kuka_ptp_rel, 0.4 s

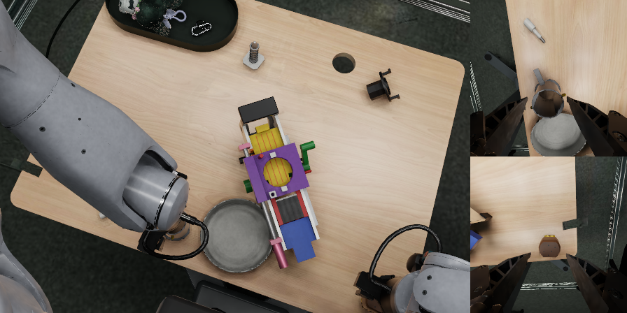R joints -8 -31 -54 -123 136 -3 -46, 177 -213 79, -1 0 -100, -13 -99 0, 60. L joints 4 -52 62 -119 122 -39 -10, 188 176 60, 0 0 -100, 100 -6 0, 66. Camera 93 23 937, 27 9 -96, 33 -95 0

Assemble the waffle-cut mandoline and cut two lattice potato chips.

R: GRIP(60.6)
L: PTP_REL {A1 0.76, A2 -1.10, A3 0.37, A4 1.24, A5 -0.46, A6 0.88, A7 -0.43}
L: GRIP(67.3)
